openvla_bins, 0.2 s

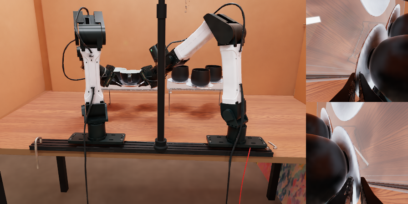R -59 -84 1157, -64 36 68, 45 89 -5, 7. L -158 -85 1157, 67 42 62, 47 -88 9, 7. Camera 443, 0 -95 -31

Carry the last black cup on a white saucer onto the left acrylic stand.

128 133 130 128 129 128 0 128 133 129 128 128 127 0
